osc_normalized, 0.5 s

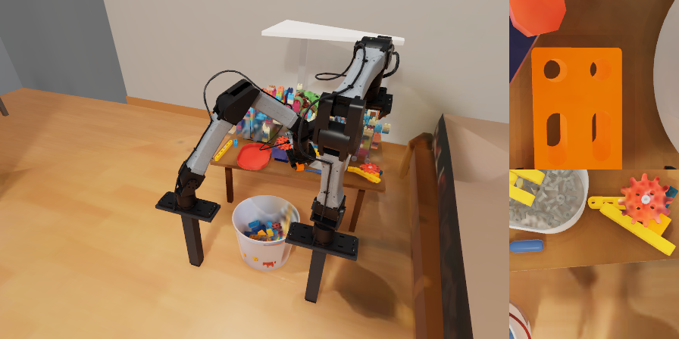R 279 -273 603, 47 0 -88, 0 -100 0, 98. L 354 -87 317, 43 0 -90, 50 -83 24, 52. Camera -661 -246 998, 77 27 -57, 33 -94 0

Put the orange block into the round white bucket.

[0.000, 0.000, 0.000, 0.000, 0.000, 0.000, -1.00, -0.003, -0.001, -0.001, -0.004, 0.002, -0.002, 0.06]
